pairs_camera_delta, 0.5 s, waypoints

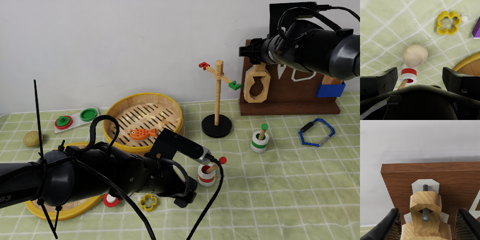R 206 -164 617, 8 -20 98, 100 -1 -8, 42. L -8 127 543, 38 28 88, -80 -39 47, 76. Camera 539, -7 -71 -70

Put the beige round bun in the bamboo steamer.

R: position x=-54 y=+18 z=-51 rotation rx=-5.3 ry=-7.8 rz=-9.7 grip=-1 | L: position x=+11 y=+34 z=+33 rotation rx=-4.3 ry=-1.7 rz=+3.1 grip=+1
